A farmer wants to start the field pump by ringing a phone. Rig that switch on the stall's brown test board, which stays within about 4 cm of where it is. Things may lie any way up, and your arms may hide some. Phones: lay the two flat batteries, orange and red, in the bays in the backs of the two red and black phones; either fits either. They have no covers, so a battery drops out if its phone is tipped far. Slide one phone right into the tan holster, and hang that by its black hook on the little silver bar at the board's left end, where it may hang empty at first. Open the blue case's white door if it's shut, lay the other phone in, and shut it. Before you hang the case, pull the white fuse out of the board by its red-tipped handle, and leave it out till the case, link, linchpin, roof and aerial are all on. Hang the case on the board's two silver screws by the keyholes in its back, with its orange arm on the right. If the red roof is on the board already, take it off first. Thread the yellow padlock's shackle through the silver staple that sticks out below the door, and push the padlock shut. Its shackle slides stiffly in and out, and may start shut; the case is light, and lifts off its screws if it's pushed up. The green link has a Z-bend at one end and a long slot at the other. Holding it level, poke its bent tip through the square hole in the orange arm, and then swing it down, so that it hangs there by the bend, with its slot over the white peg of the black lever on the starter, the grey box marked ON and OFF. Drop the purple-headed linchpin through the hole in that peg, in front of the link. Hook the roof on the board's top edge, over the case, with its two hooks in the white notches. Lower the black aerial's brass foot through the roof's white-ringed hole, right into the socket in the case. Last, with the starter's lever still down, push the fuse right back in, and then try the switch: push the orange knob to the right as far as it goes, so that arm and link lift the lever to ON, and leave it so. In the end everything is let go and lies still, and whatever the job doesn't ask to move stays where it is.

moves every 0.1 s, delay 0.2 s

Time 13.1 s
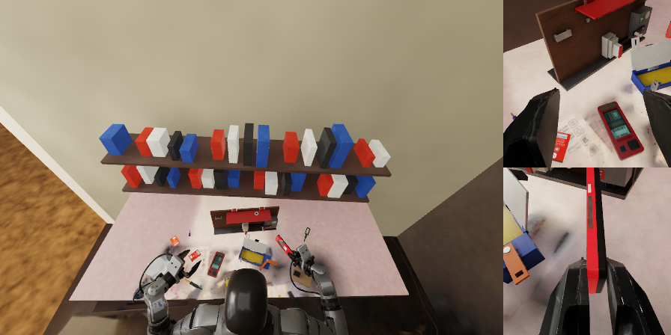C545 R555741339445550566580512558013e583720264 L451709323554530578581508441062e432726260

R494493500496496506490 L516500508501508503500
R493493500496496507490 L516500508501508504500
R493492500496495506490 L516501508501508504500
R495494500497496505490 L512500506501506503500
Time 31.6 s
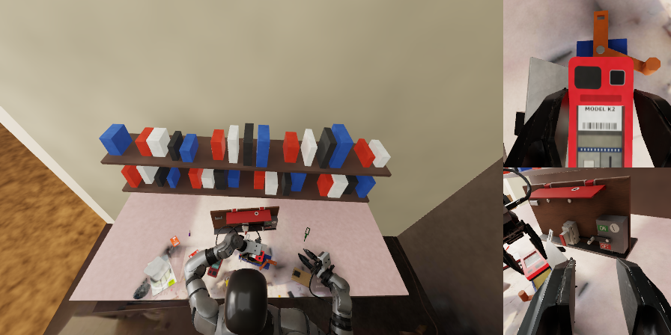C545 R563715331436512576577516562030e580720253 L517740334564577494472516405047e451712312

R512501497504505497500
R510502498502504498500
R509502498502504498500
R510503498501504498500
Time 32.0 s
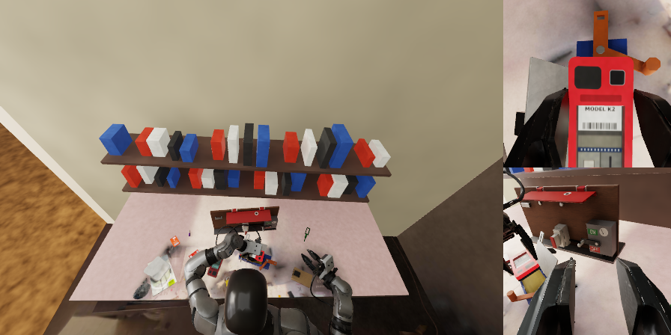C545 R565714330440510579580511559030e579721251 L517740334564577494472516405047e451712312

R510502497501504498500
R509502497501504498500
R509503497501504498500
R508503498501504498500
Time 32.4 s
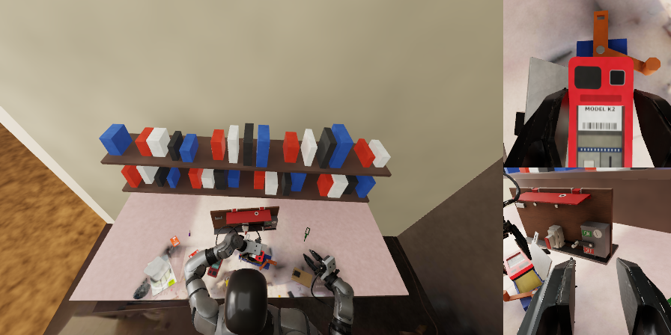C545 R567713330442508581581508557030e579721250 L517740334564577494472516405047e451712312

R508503498501503498500
R508503497501503498500
R508503497501504498500
R508503497500504498500
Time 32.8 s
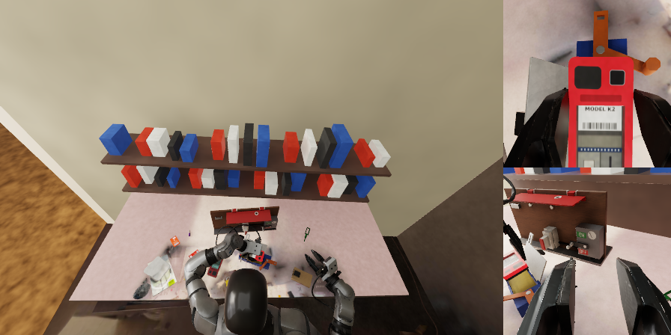C545 R569713329444507583583505556030e578722250 L517740334564577494472516405047e451712312

R508503497500504498500
R507502497501503498500
R508502497501503498500
R507503498500503499500
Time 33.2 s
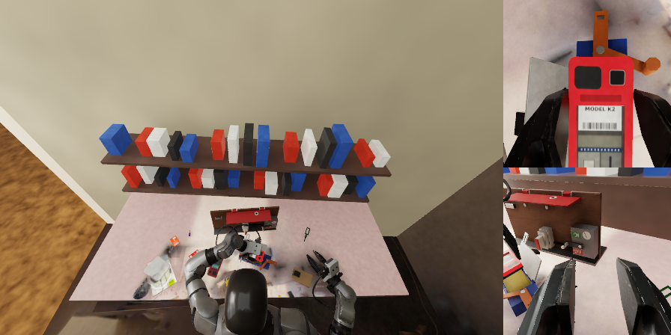C545 R571712329447506584585503553030e578722249 L517740334564577494472516405047e451712312

R506504498499503499500
R504505498
R504504498
R503504498
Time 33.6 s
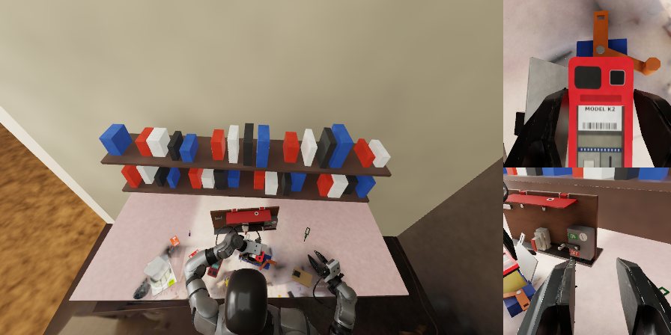C545 R572712328448505585585501552030e577722249 L517740334564577494472516405047e451712312

R503504498
R502503499
hold
hold
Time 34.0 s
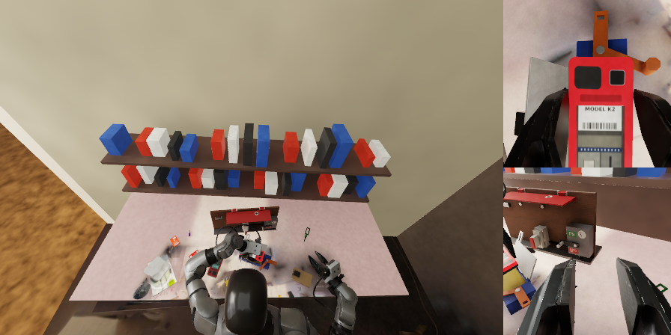C545 R573713328449506586586501551030e577722248 L517740334564577494472516405047e451712312

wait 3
L500504501
L500508502
L500510503
L499510505
